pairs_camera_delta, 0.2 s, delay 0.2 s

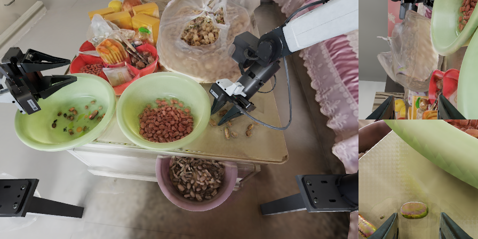R 108 -8 498, -60 70 38, -55 -71 44, 38. L -257 -110 401, 94 -20 27, -6 70 71, 40. Camera 437, 1 -53 -85

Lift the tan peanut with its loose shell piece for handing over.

R: position x=-4 y=+8 z=+1 rotation rx=-0.7 ry=+0.6 rz=-0.4 grip=+1 | L: position x=-7 y=-4 z=-35 rotation rx=+11.8 ry=+5.2 rz=+2.3 grip=+1
